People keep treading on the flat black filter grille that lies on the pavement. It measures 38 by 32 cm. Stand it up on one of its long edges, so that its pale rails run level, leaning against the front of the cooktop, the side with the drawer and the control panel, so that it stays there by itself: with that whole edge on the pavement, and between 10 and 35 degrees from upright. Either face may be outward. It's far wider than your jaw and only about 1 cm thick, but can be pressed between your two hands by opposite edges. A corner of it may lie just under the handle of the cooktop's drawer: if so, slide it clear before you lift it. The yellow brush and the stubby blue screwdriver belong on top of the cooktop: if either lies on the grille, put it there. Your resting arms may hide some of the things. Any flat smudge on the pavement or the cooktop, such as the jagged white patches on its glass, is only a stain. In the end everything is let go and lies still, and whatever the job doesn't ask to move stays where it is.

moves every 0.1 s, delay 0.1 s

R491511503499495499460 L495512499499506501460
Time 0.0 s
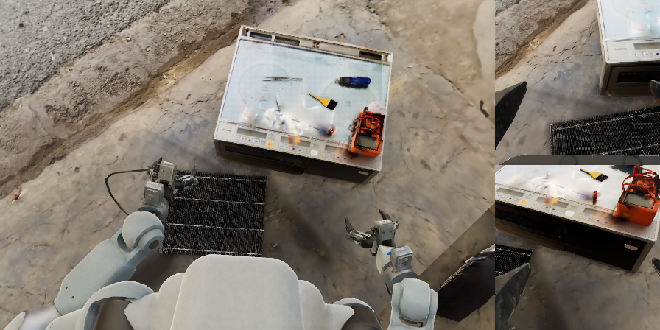C572 R583785308484561578598500520102e577736160 L449785345515561578597506477101e375745221

R482523507498490498460 L490523497498511502460
R472537510497484497468 L478539496497516505467e462436517
R466544512496481497487e551503528 L476546494496520505487e465435524
R462550513495478497500e556506538 L470556493495522508500
R460554514495477496500 L469559494495523507500
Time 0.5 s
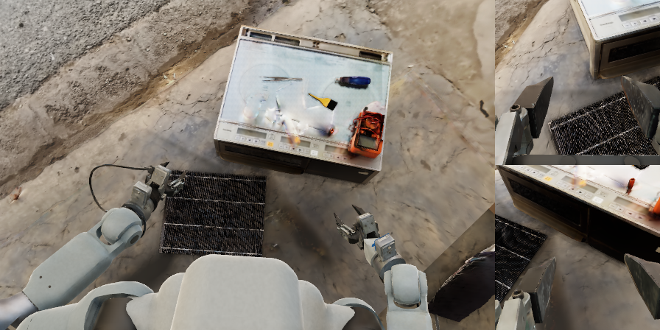C572 R571800312470565570590496543061e591738170 L445799344533565569586508450060e363726226

R460555514496477495500 L468561493494524507500
R459554514496476495500 L466559496495524507500
R459554514495476496500 L467557497496524506500
R460554516495477496500 L468557498496523506500
R461554516495477495500 L468557498496523506500
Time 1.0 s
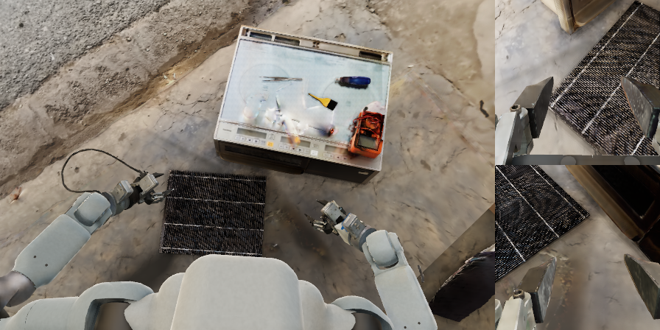C572 R551826318451573548565494576061e609748198 L433827338553574542553510416060e362725236

R461553517496477495500 L470555499496523506500
R462552517496477496500 L471554500496522506500
R462552516495478496500 L473552501496522505500
R469548515496480495500 L476548501496519504500
R473544513497482496500 L478543502496517504500
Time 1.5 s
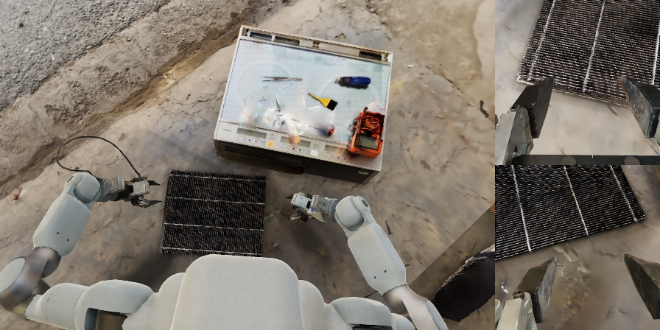C572 R533850324444579523532496595061e606762227 L422852335558580514515507401060e371743249

R482538510497486497500 L483536501497514504500
R486534507497488497500 L487530502498511504500
R494527504498493497500 L491524500498506502500
R497522502499497499500 L495519501
R501513500 L496511500
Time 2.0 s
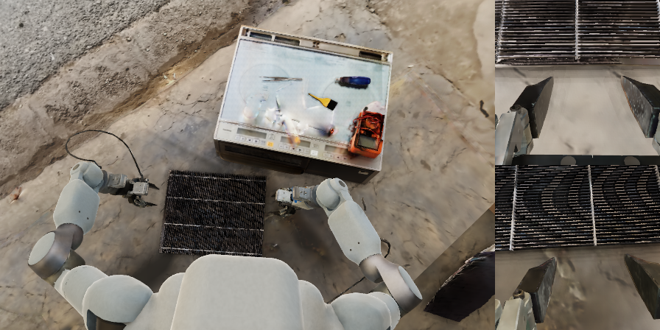C572 R523869328444583506508498600061e594770247 L416870335555583497491502400060e384754266

R501505499 L498504500
hold
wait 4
R499502501 L501502500
R499504501 L503504500
R498506501 L503506500
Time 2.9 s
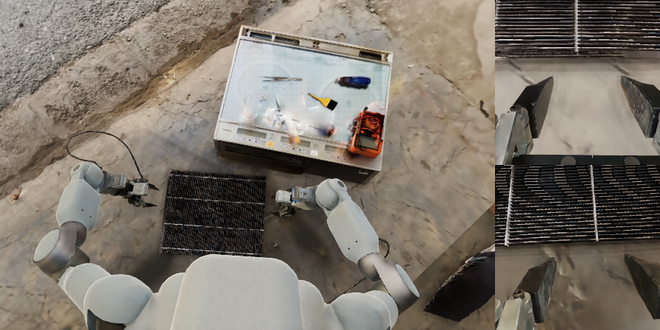C572 R523871328445583506508499600061e593770248 L415872335555583496491502400060e387755268

R499507501 L503506500
R499506502 L503505500
R499506501 L502505500
R499506501 L502506500
R499507500 L501506501
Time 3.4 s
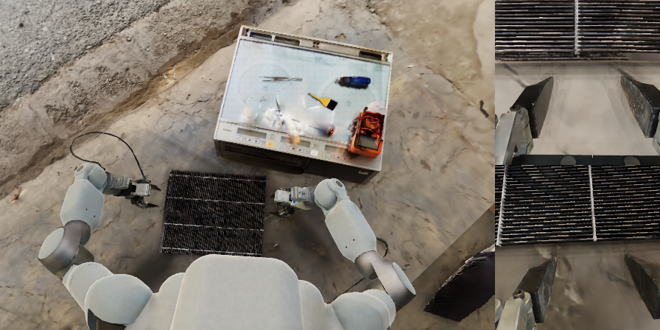C572 R522874329445583506508498600061e591771250 L417875335555583496491502400060e389756270

R500507501 L501506500
R499507501 L501506501
R500505500 L500505500
R500505500 L500505500
R500506500 L499505500
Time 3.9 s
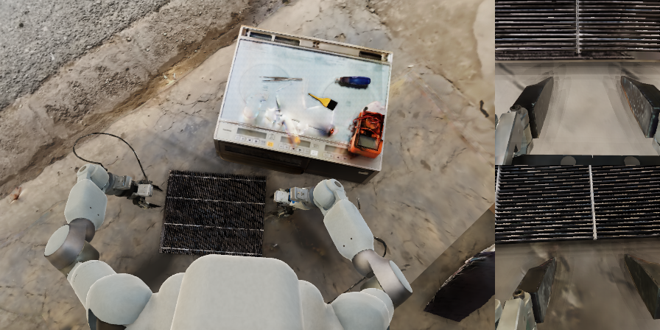C572 R522877329445583506508499600061e589772251 L418877335555583496491502400060e391757272

R500505500 L500504500
R500505500 L500504500
R500506500 L499506500
R499504499 L500505499
R500500500 L500500500
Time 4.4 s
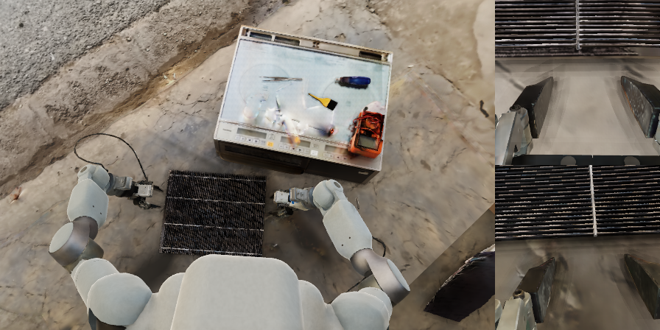C572 R522879329445583506508498600061e588772252 L418879335556583496491502400060e393758274

R500500500 L500500500
hold
hold
R500498500 L500498499
R500496500 L500496499
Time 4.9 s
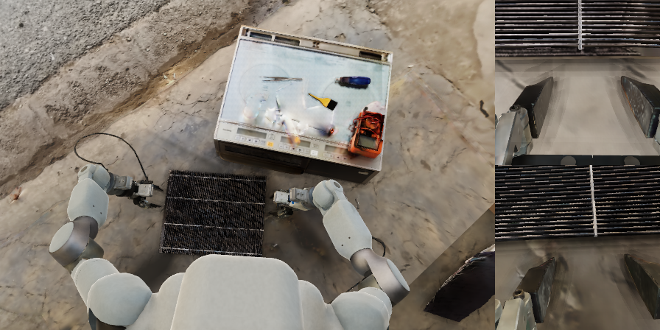C572 R522879329445583505508499600061e588772252 L418879336555583497491502400060e393758274

R500497500 L500497499
hold
hold
hold
R497500500 L504500497
R491500500 L509500496
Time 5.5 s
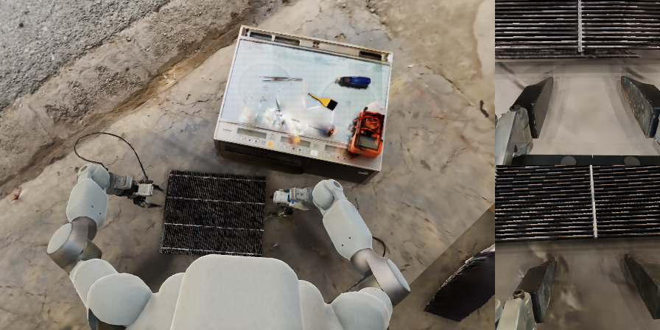C572 R522878329445583505508499600061e588772251 L418878336555583496491502400060e392758273

R490499501 L509500497
R488499501 L510499499
R489500501 L509499500
R487500501 L511500500
R488500501 L512500500
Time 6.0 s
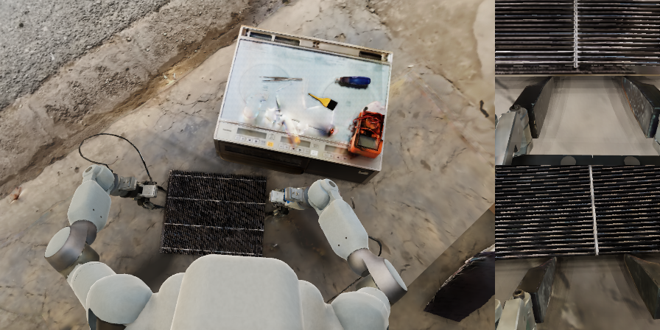C572 R518878329445583505508499600061e587773252 L421878335555584496491501400060e391758270

R484499500 L516499499
R482497500 L518499499
R481496500 L519498499501501497500
R481496500 L519498499501502497500
R481496500501499503500 L519498499501502497500
